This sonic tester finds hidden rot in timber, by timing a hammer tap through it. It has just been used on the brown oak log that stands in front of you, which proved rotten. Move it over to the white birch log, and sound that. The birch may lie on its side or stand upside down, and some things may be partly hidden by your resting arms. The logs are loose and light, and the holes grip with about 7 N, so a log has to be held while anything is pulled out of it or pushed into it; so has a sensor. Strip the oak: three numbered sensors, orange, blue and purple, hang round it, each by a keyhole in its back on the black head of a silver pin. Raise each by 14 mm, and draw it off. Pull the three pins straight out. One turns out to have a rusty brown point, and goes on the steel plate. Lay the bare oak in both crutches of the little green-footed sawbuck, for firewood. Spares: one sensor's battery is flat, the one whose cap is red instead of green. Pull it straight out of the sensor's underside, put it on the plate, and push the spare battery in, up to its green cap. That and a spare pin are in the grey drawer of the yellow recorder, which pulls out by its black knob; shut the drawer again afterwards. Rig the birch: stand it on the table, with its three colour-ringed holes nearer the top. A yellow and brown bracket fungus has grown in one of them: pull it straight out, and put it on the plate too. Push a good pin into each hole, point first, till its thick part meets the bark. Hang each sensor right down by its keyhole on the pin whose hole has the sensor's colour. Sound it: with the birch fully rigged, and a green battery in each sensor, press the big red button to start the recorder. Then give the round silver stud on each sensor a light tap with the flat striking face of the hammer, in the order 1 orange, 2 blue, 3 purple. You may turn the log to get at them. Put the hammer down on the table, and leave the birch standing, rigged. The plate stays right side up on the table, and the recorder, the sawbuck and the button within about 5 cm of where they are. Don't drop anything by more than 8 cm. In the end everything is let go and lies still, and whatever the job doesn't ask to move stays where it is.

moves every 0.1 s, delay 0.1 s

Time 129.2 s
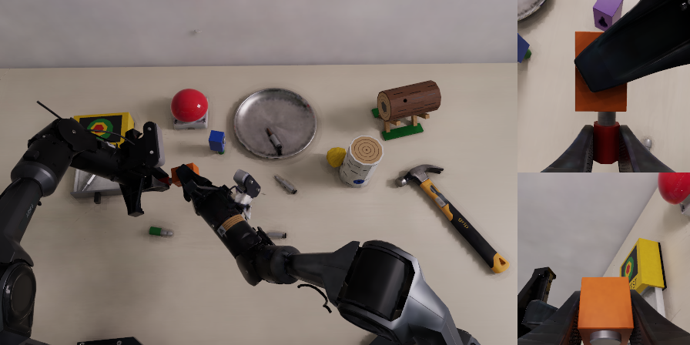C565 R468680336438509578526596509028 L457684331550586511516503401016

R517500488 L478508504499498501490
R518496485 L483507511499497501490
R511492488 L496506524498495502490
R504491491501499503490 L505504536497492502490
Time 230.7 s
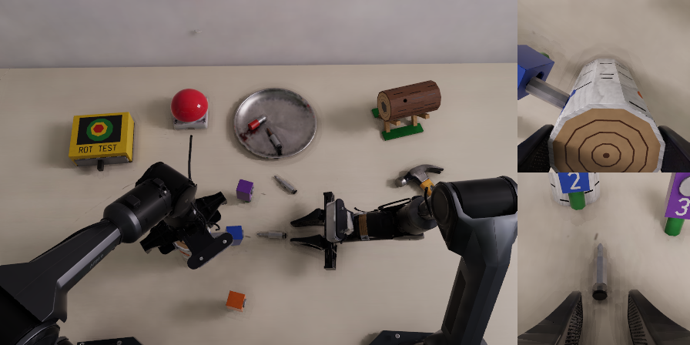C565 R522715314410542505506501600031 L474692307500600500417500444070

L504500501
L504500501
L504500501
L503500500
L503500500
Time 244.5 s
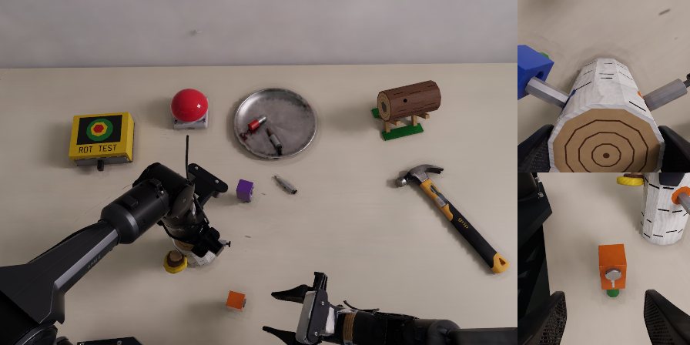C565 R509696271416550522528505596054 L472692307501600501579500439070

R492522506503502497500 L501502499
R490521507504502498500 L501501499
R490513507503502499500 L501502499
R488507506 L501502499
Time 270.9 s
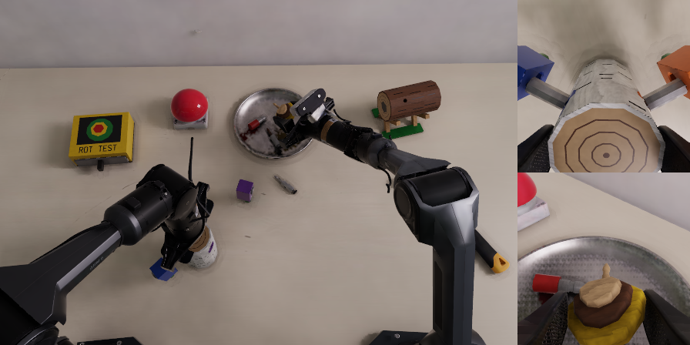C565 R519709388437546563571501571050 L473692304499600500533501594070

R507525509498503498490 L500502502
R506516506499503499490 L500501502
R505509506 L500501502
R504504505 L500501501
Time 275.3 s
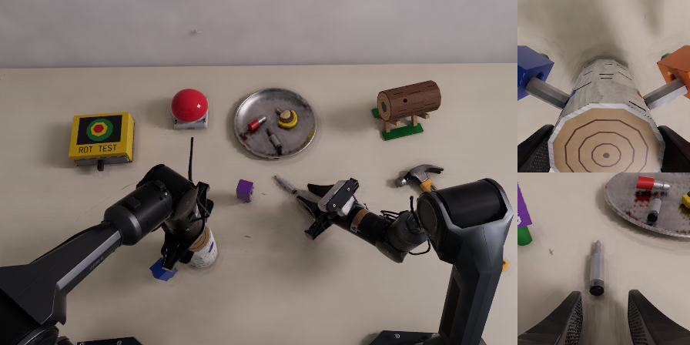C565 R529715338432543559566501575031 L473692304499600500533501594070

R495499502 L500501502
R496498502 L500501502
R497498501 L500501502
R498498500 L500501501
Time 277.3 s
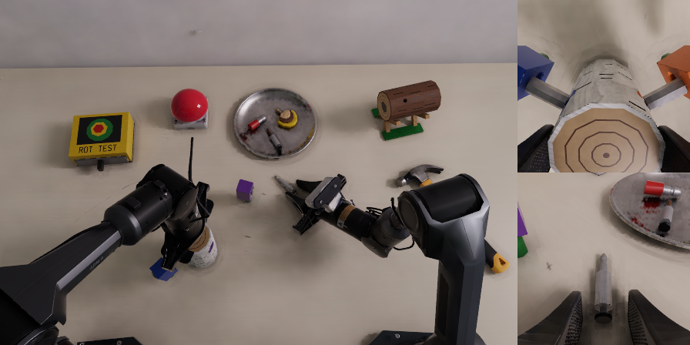C565 R523717341431541560565500576031 L473692304499600500533501594070

R494507505 L500502501
R498506502
R501505500 L500501502
R501505500 L500501502
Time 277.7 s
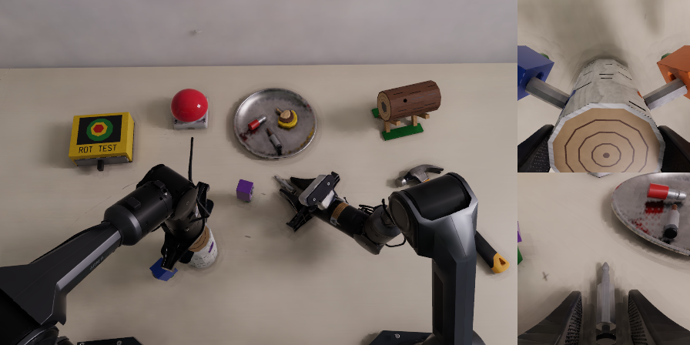C565 R520718343431540560566500576031 L473692304499600500533501594070

R501505500498501499475 L500501502
R501505500498501499475 L500501501
R501505499498500499489 L500501501
R502505499 L500502501
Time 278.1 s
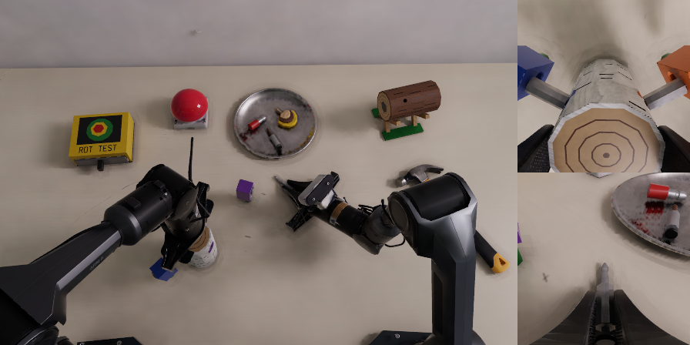C565 R520718343431540560566500575011 L473692304499600500533501594070

R501504499 L500501502
R501504498 L499501502
R501498498 L499501502
R501492498 L500501501
R497480491499499499490
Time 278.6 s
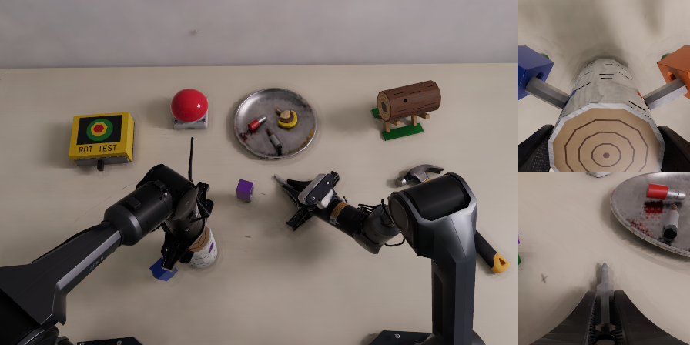C565 R520718344431541560566500575011 L473692304499600500533501594070

R493469484500497499490 L500501501
R485458469501494501490 L500501502
R479452458502491502490 L500502502
R481458454502490502490 L500501501
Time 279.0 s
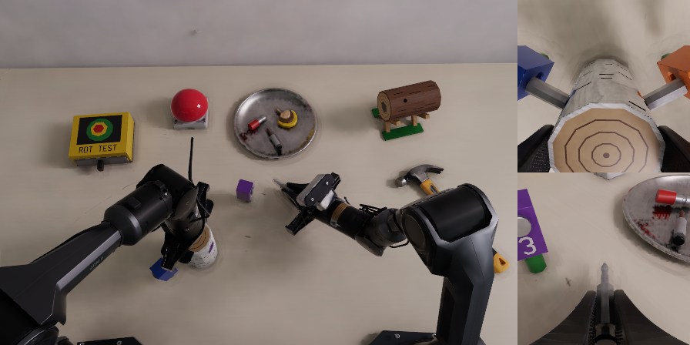C565 R519711337431545557564501577011 L473692304499600500533501594070

R485464457502491502490 L500501501
R488468460502492502490 L500501502
R491475472502495503490 L500501502
R490478471503494503490 L500501502
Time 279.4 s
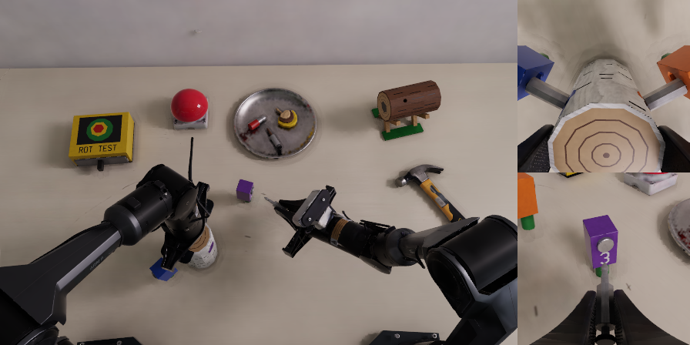C565 R514701322426545550556501583011 L473692304499600500533501594070

R489479466503492503490 L500501501
R488478463502491503490
R481483464502490503490 L500501501
R476489468502490503490 L500502502
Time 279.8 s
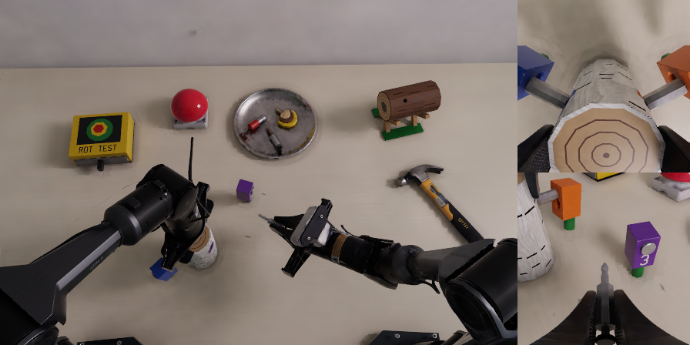C565 R511698313423545544550501587011 L473692304499600500533501594070

R475492472502490503490 L500501502
R480492479502492503490 L500501502
R484493484502494503490 L500501502
R486494487502495503490 L500502501
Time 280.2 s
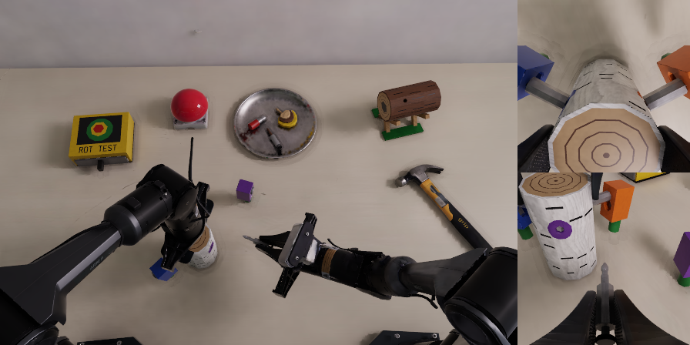C565 R504698302418545534539502592011 L473692304499600500533501594070

R488494490502496503490 L500501501
R489494492503496503490 L500501502
R489493494503496503490 L500501502
R489492495503497504490 L500501502
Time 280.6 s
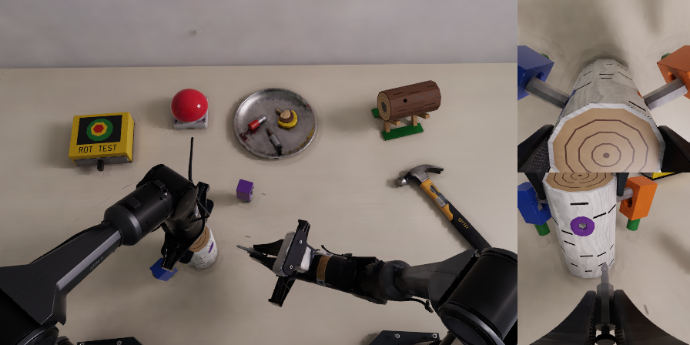C565 R502699299417547531536502593011 L473692304499600500533501594070

R489490495503497504490 L500501501
R490490495503497504490 L500501502
R491489497503497505490 L500501502
R493490499503498504490 L500501502
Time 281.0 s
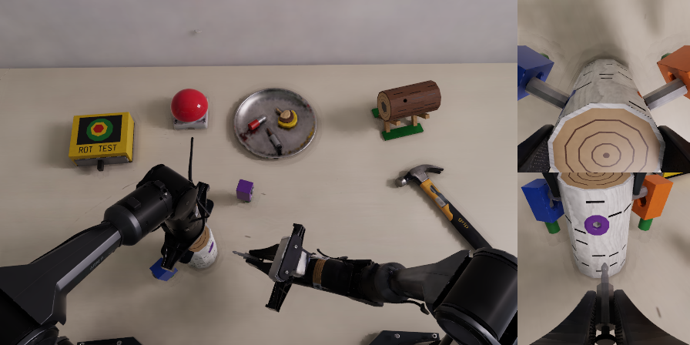C565 R500700297417547529533502594011 L473692304499600500533501594070

R494489500503499505490 L500501501
R494488501503499505490
R494488501503499505490 L500501502
R494488501503499505490 L500501502
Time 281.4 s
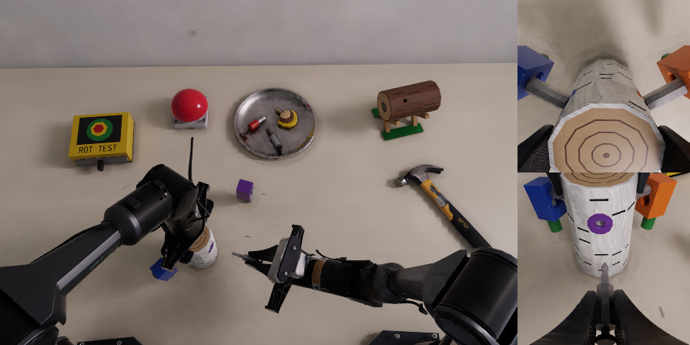C565 R499700296416547528533502594011 L473692304499600500533501594070

R495490501503499504490 L500501502
R497493501502500503490 L500501501
R498495501 L500501501
R499497501 L500501501
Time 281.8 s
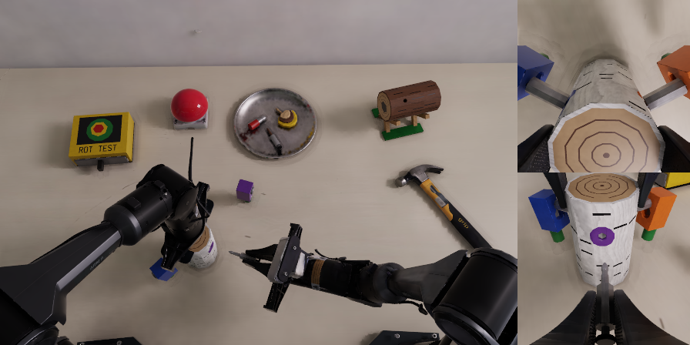C565 R498698297415543529532501595011 L473692304499600500533501594070

L500501502
L500502502
L500501502
L500501502
R496500501 L500501501
R491500502 L500501501
R493501502 L500501502
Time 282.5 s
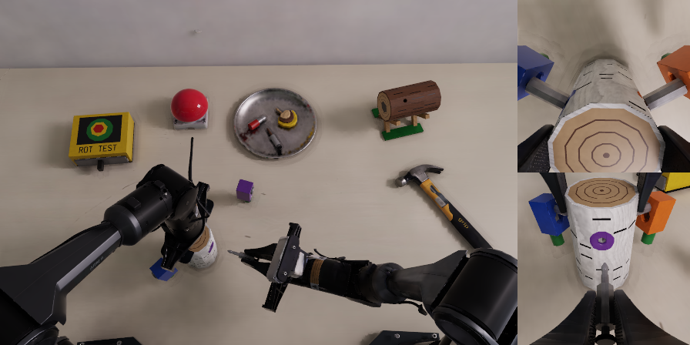C565 R497696297414542529532501595011 L473692304499600500533501594070

R494505502 L500501502
R494508502 L500501502
R493508502 L500501501
R493508502 L500501502
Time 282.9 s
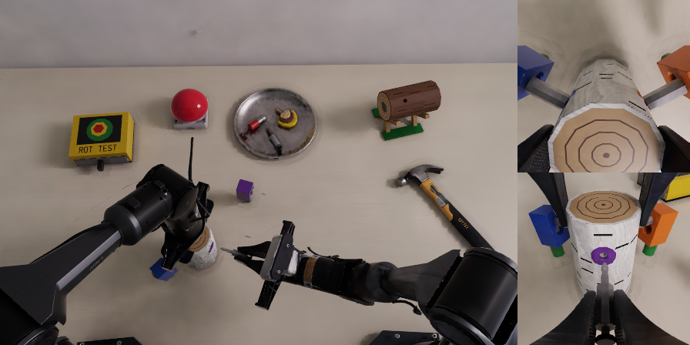C565 R494696298413540529532501595011 L473692304499600500533501594070

R497509501 L500501502
R498510501498500497490 L500501501
R497510501498500497490 L500501501
R498510501499500497490 L500501501
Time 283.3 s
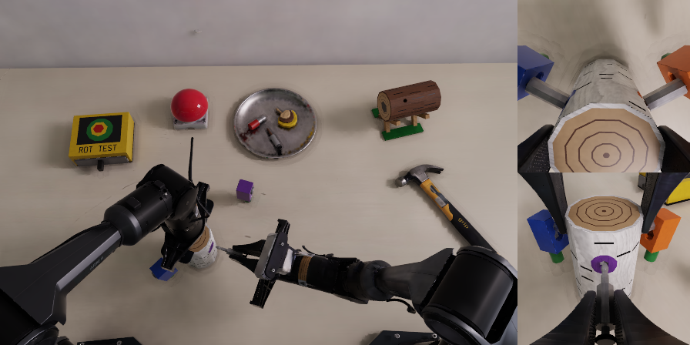C565 R492696298413540529532501595011 L473692304499600500533501594070

R500510500498500497490 L500501502
R502509500498500497490 L500501502
R502508500498500497490 L500501502
R502508499499500497490 L500501501
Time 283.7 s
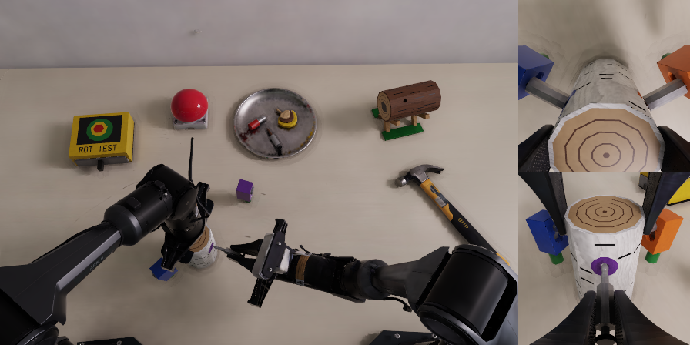C565 R491696299413540529532500595011 L473692304499600500533501594070

R502508499499500497490 L500501502
R502507499 L500501502
R502505499 L500501502
R501503499 L500501501
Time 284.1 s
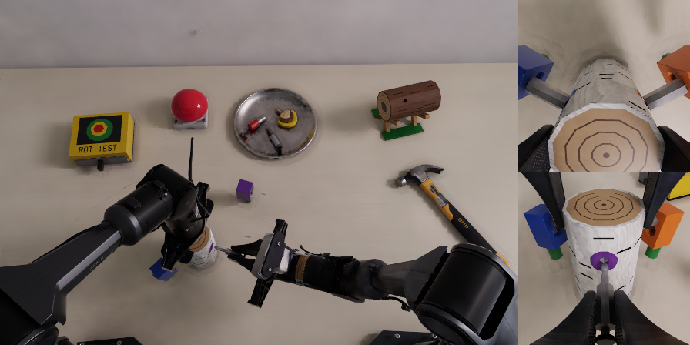C565 R491698298414542529532501595011 L473692304499600500533501594070

R501502499
L500501502
L500502502
L500501502
R497500501
R494500502 L500501501
R490500504 L500501501
R486499506 L500501502
